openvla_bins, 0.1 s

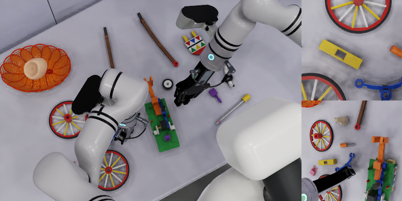R 74 1 1123, -41 60 69, 78 -17 61, 16. L -57 83 1220, 1 33 94, 48 -83 29, 10. Camera 1205, 0 -33 -94

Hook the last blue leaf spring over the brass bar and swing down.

115 134 123 122 126 146 60 131 128 121 129 141 133 0
